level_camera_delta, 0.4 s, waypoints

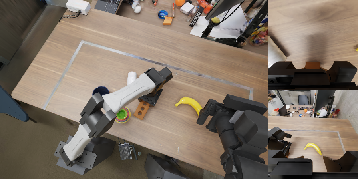R 284 538 82, 21 65 73, 96 0 -28, 74. L 56 747 172, 2 100 -1, 88 -2 -47, 44. Camera 770, 0 95 32, 100 0 0

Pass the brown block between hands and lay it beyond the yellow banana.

R424528427495467488500 L500500500500500500495
